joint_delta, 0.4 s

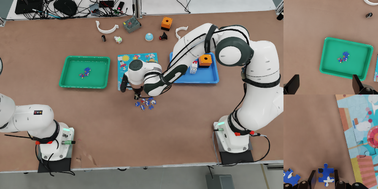R joints 31 41 34 -112 -35 142 11, 242 25 12, -1 0 -100, 98 -21 -1, 34. L joints 3 -3 -9 -91 2 87 -12, 530 491 506, 0 4 -100, 10 -99 -4, 90. Camera -233 9 1076, 41 0 -91, -4 -100 -1

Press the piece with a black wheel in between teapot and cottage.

R502500498502496501502499
